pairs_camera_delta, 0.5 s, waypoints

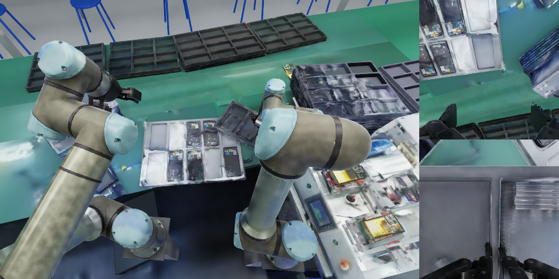R 264 -47 1129, 0 52 85, -85 -45 28, 9. L -289 -137 739, 2 6 100, -100 -7 3, 88. Camera 976, 0 -53 -85

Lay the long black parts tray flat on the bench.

R: position x=+16 y=-44 z=+28 rotation rx=-0.5 ry=+12.8 rz=+19.5 grip=-9
